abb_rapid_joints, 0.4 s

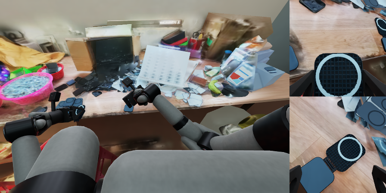R joints -8 -1 -44 -108 -2 66 -2, 525 144 85, 56 46 -69, 72 -69 13, 89. L joints 28 25 57 -132 21 66 -63, 410 413 100, 76 -35 -55, -16 -92 37, 59. Torso joints 557. Base. Camera 64 61 562, 70 0 -72, 0 -100 0
T_ROB_R: MoveAbsJ [-8.5,-0.6,-44.5,-107.7,-2.0,66.4,-2.3], vmax, fine, tool0;
T_ROB_R: g_MoveTo 89.0;
T_ROB_L: MoveAbsJ [28.0,25.3,56.8,-132.3,21.0,66.4,-62.9], vmax, fine, tool0;
T_ROB_L: g_MoveTo 58.6;
Set_torso [557.2];
Set_base [0.0,0.0,0.0];

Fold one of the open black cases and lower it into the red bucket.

T_ROB_R: MoveAbsJ [-3.7,-7.0,-43.3,-106.4,-1.9,72.1,4.2], vmax, fine, tool0;
T_ROB_R: g_MoveTo 90.0;
T_ROB_L: MoveAbsJ [32.5,25.3,61.4,-131.8,20.9,64.8,-64.2], vmax, fine, tool0;
T_ROB_L: g_MoveTo 17.3;
